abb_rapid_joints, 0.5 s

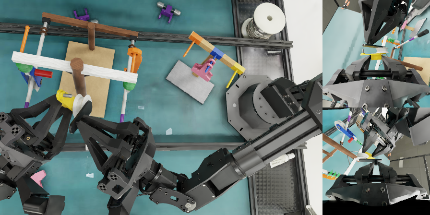R joints 35 12 20 -107 76 -11, -100 9 289, 55 83 11, -66 34 67, 12. L joints -38 12 27 98 92 -54, -58 52 261, 74 -66 11, -10 -27 -96, 35. Camera -171 -3 758, 22 -22 -95, -3 -97 22
T_ROB_R: MoveAbsJ [34.9,11.9,20.1,-106.8,75.8,-10.6], vmax, fine, tool0;
T_ROB_R: g_MoveTo 11.6;
T_ROB_L: MoveAbsJ [-37.5,11.8,26.8,97.8,92.0,-54.2], vmax, fine, tool0;
T_ROB_L: g_MoveTo 35.5;

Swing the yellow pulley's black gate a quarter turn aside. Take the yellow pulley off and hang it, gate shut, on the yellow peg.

T_ROB_R: MoveAbsJ [34.1,10.3,10.6,-89.8,74.8,-6.0], vmax, fine, tool0;
T_ROB_R: g_MoveTo 5.6;
T_ROB_L: MoveAbsJ [-37.6,11.8,26.8,97.7,91.8,-54.2], vmax, fine, tool0;
T_ROB_L: g_MoveTo 23.9;
